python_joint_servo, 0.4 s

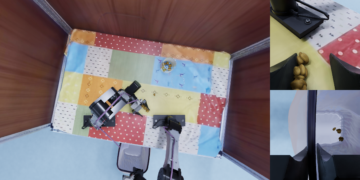R joints 158 136 82 -28 40 73, -361 8 -74, 14 64 -75, 99 -16 5, 12. L joints -47 119 35 14 89 70, 53 -74 16, -73 -69 -1, -69 73 0, 60. Camera 151 -5 869, 6 0 -100, -1 -100 0
right.servo_j([2.756, 2.370, 1.429, -0.488, 0.704, 1.274])
right.gripper.move(0.012)
left.servo_j([-0.814, 2.071, 0.603, 0.242, 1.556, 1.224])
left.gripper.move(0.060)

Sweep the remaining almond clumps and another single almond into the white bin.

right.gripper.move(0.000)
left.servo_j([-1.049, 1.987, 0.438, 0.306, 1.515, 1.229])
